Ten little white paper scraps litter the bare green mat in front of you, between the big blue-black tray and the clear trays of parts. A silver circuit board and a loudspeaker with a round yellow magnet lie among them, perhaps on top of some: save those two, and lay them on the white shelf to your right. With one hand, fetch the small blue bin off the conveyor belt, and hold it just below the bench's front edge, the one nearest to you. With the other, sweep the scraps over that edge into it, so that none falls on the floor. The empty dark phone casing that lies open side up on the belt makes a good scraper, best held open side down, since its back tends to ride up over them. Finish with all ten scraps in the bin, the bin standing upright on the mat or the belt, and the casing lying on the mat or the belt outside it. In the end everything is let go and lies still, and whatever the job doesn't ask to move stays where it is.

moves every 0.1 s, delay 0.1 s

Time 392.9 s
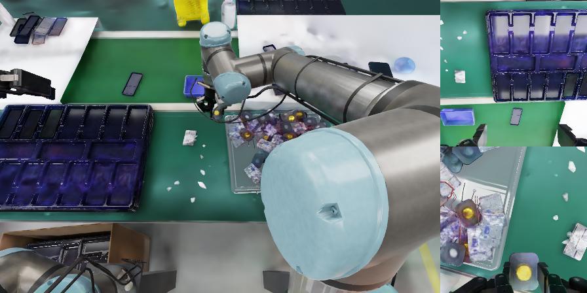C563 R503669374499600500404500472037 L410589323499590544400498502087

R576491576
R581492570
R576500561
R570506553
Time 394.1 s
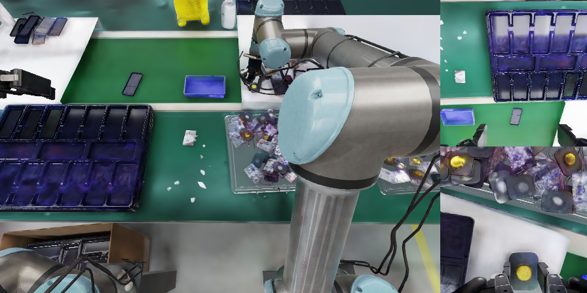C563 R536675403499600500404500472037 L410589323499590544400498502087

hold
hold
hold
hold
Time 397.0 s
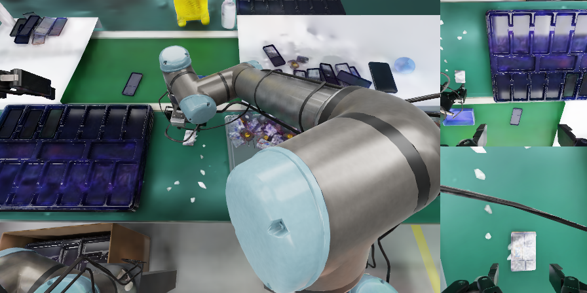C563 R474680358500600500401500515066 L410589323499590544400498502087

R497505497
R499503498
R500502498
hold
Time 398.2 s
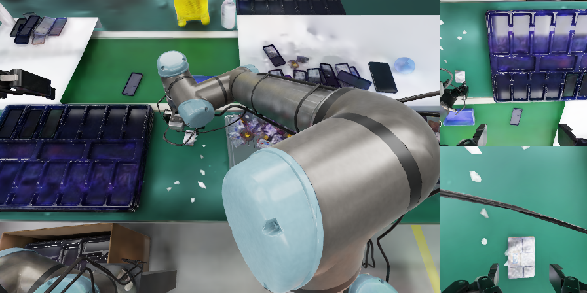C563 R473682357500600500401500515066 L410589323499590544400498502087

R499530491
R499528493
R500525495
R500518497
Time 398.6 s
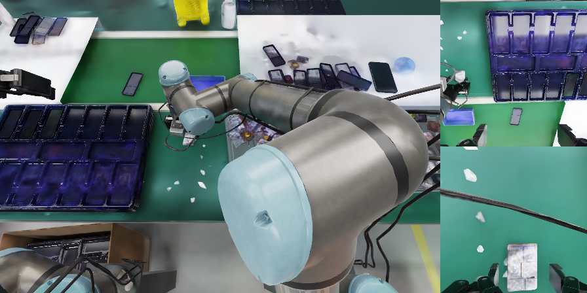C563 R473688355500600501401500515066 L410589323499590544400498502087

R500512498
R500507499
R500504499
hold
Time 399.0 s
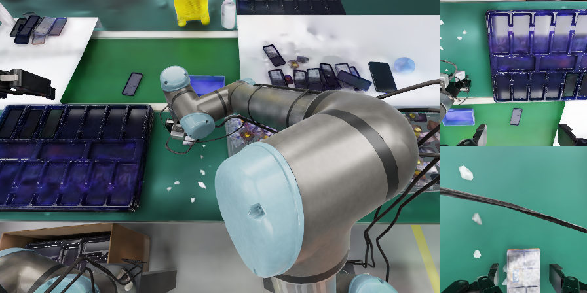C563 R473691355500600500401500515066 L410589323499590544400498502087

hold
hold
hold
hold
R500498500500500501488
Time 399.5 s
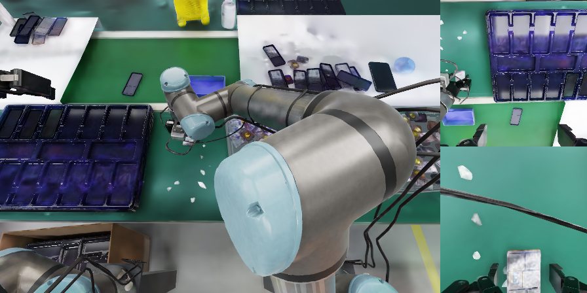C563 R473692355501600500401500515066 L410589323499590544400498502087

R500498500500500501488
R500498500500500500480
R500498501500500500480
R501496500500500500469
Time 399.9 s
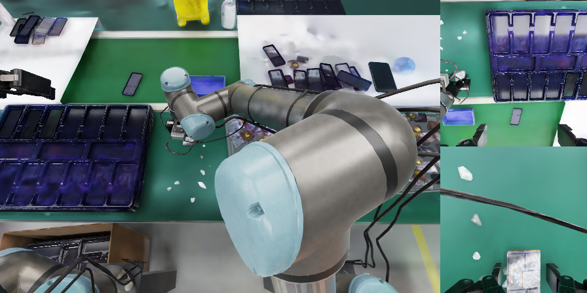C563 R473691354500600500401500515054 L410589323499590544400498502087

R501497500500500500474
R500498500500500500479
R500499500500500500482
R500499500500500500486
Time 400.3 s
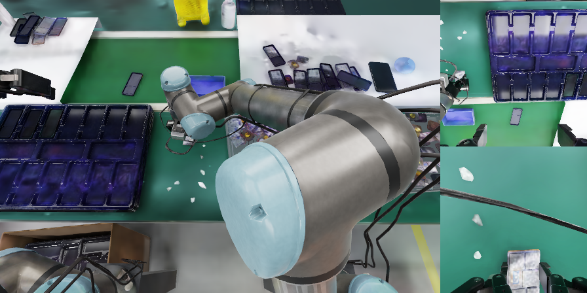C563 R473691354500600500401500515042 L410589323499590544400498502087

R500499500500500500486
R500499500500500500486
R500487500
R500475501
R511464512
R521456524
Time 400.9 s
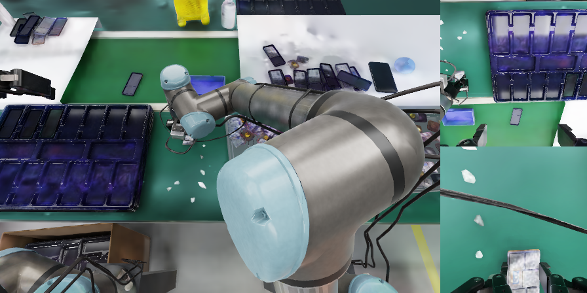C563 R473687354500600500401500515042 L410589323499590544400498502087

R537457542
R550461556
R559465567
R565468573
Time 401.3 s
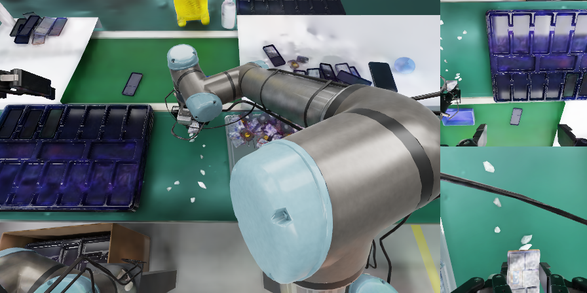C563 R482677365500600500401500515042 L410589323499590544400498502087

R568471576
R570475577
R571479578
R572483579
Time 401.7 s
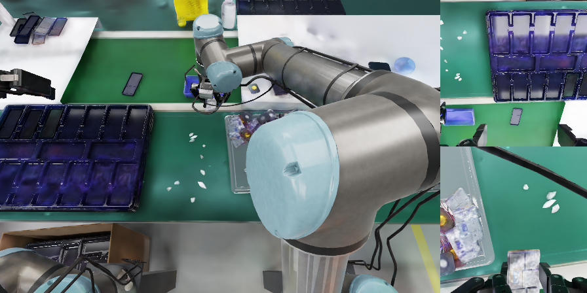C563 R498670383500600500401500515042 L410589323499590544400498502087

R573487580
R573491580
R573494579
R572496579
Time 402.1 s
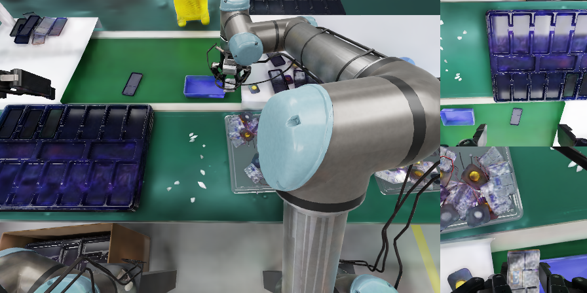C563 R516667402500600500401500515042 L410589323499590544400498502087

R565504571
R558512563
R546520549
R535526538
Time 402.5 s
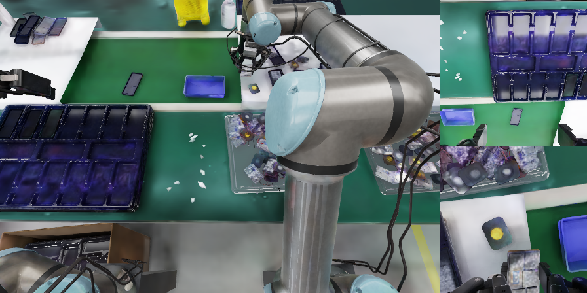C563 R531667419500600500401500515042 L410589323499590544400498502087

R523528525
R515528515
R508522508
R504515504
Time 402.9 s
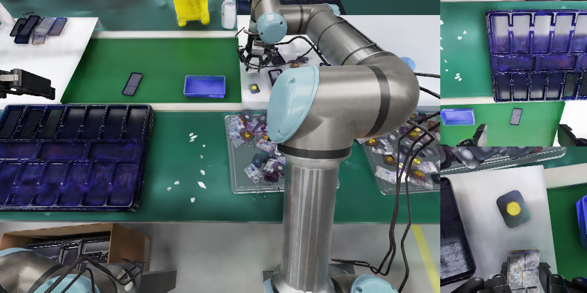C563 R536673425500600500401500515042 L410589323499590544400498502087

R502509502
R501507501
R501505501
R501504500
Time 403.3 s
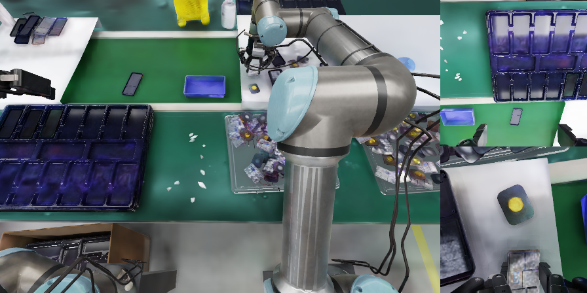C563 R537675425500600500401500515042 L410589323499590544400498502087

R501502500
hold
hold
hold
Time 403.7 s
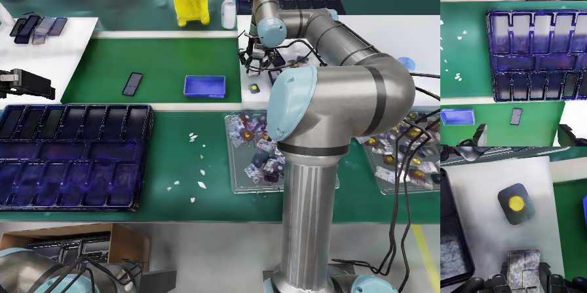C563 R537676425500600500401500515042 L410589323499590544400498502087

hold
R500495500500500500516 L499508509501501500484
R499491500500500500516 L499516518502501500484
R499478500500500500516 L498532535503502499484
R499465501501500500516 L497545548504503499490
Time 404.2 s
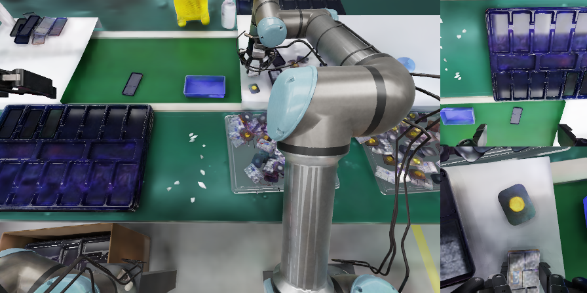C563 R537675425500600500401500515044 L410592326499589545400498502075

R487458496506499502488 L496556561505504499500
R475455491511498504474 L495564569506504499500
R452467481520496507474 L495569573506505499500
R434480473527494510474 L494572576506505499500
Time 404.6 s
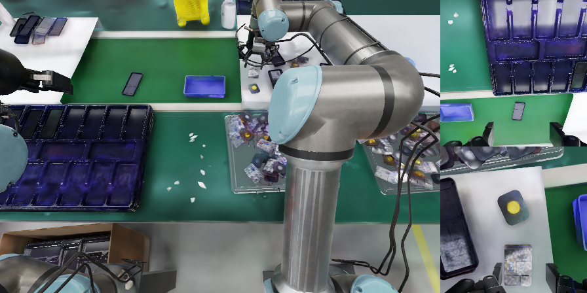C563 R534666424498600505401497514048 L409605341502587549400499506071

R428495471529493511484 L494573577506505499500
R428507471529493511500 L494573577507505499500
R442519477522495508500 L494574577507505499500
R455529483515496506500 L494574577507505499500
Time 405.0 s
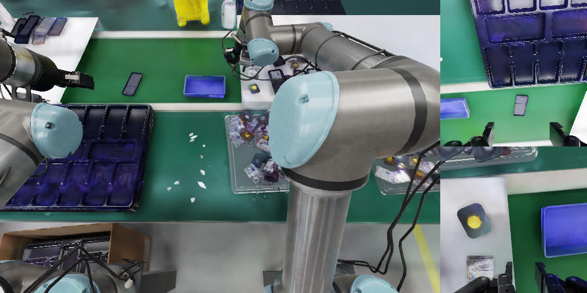C563 R517667418489595528401487507031 L408622360505584554400500510071

R469530489509498503500 L494574577507505498500
R479529494505499502500 L494574577507505498500
R487523497 L494573578507505498500
R492515498 L495573578507505499500
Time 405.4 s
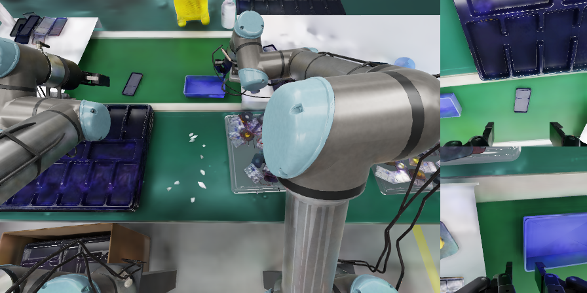C563 R510673415486593535401484504031 L407640379508581558401500514071

R496508499 L495573577507505499500
R497504499 L495573576506505499500
R498502500 L496571568505504499500
L498570560504503499500
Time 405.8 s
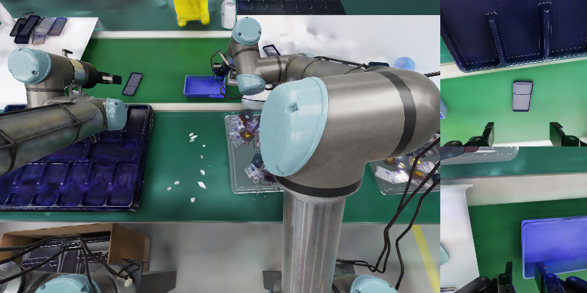C563 R509675415486592535401483504031 L406657398512578562402500518071

L500566548503502499500
L501563538
L502552528
L502543520
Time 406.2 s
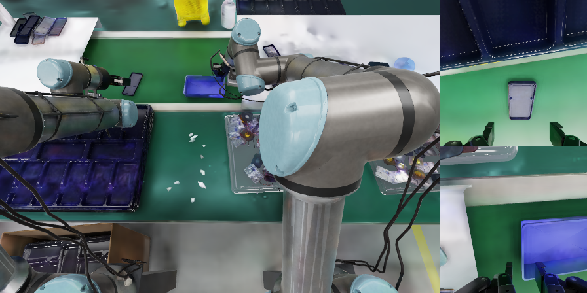C563 R509676415486593535401483504031 L406672409513576564402501520071

L501530513
L501519508
L501510504
L501505502
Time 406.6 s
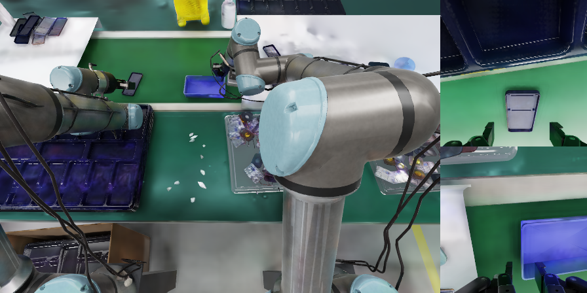C563 R509676415486592535401483504031 L406679412513576564402501520071

L501503501
hold
hold
hold
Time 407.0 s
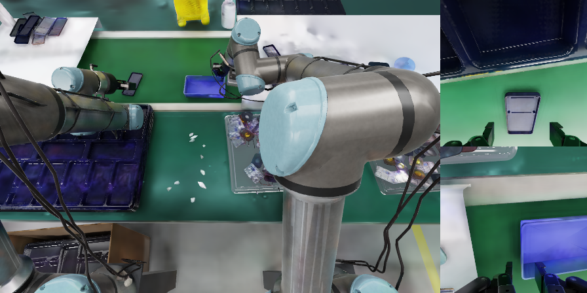C563 R509676415486592535402483504031 L406680412513576564402501520071

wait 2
R498510500500499500500 L499507501
R495521501500498500500 L498516502
R493529502 L497522502
R492533501 L497525502
R493533501 L497523501
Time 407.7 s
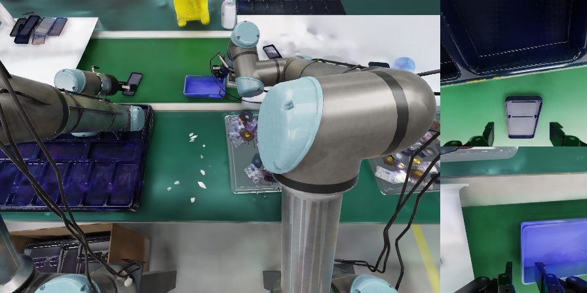C563 R508680416485592535401483503031 L407684413514576564402501520071

R494531500 L497521501
R495523500 L498515500
R497516499 L498510500
R498510499 L498505500
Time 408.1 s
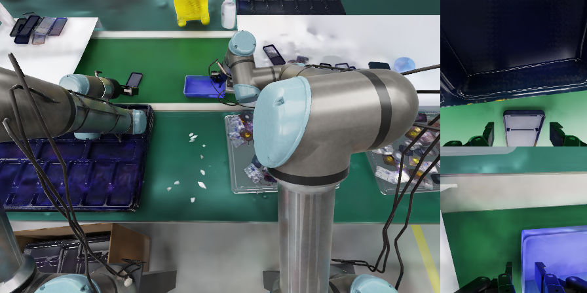C563 R506686416485592535401483502031 L406688413514576564402501520071

R499506499 L498503500
R499504499 L498501500
R499502499
hold
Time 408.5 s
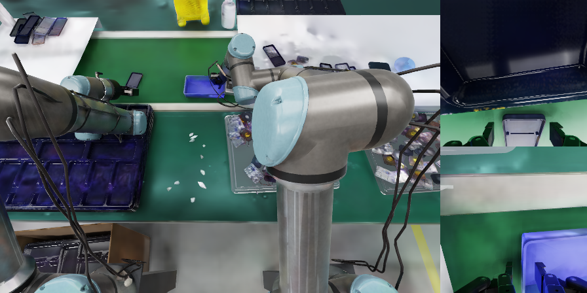C563 R506688416485592535401483502031 L406689413514576564402501520071

hold
R500500500500499500468 L500500500500500500466
R500500500500499500468 L500500500500500500466
R500500500500499500468 L500500500500500500466
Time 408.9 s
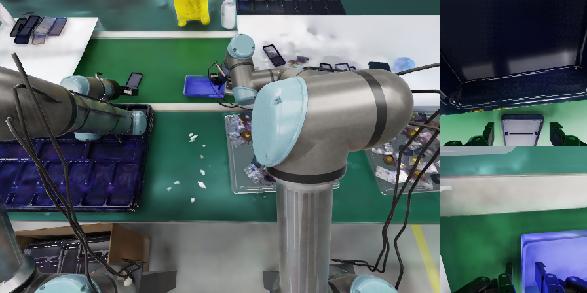C563 R506688416485592535401483502031 L406689413513576564402501520071

hold
R501500500500500500478 L500500500500500500479
R501500500500500500492 L500500500500500500486
R501500501500500500493 L500500500500500500486
